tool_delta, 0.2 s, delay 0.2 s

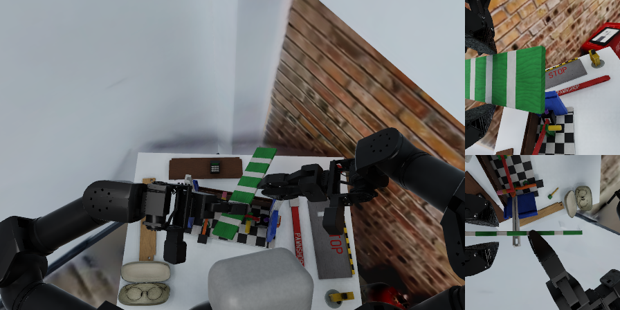R 96 847 286, -81 58 9, -53 -79 31, 22. L 31 879 250, 69 70 18, -71 62 33, 69. Camera 1248, 2 91 41, 100 -2 0

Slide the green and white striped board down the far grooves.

R501500517500500500501 L500500500500500500460
